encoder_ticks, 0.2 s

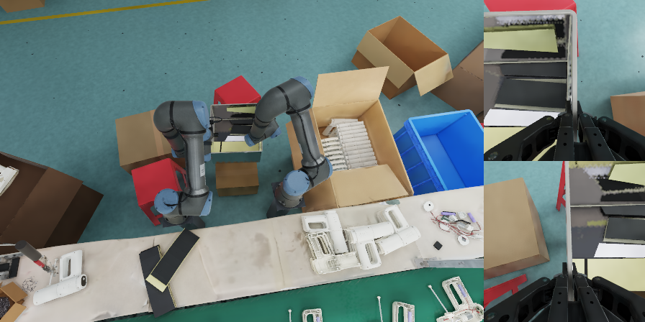R joints 81 -138 -130 27 91 -2, -517 -99 621, -48 6 -88, 12 99 0, 7. L joints 113 -134 -125 10 78 28, -577 266 619, -39 5 -92, 14 99 0, 7. Camera 324 -2 2049, -40 6 -92, 14 99 0
2971,483,567,2351,3085,2020,7,3335,522,621,2158,2940,2369,7

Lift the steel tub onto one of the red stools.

2977,536,643,2227,3077,2034,0,3304,560,697,2052,2944,2350,0
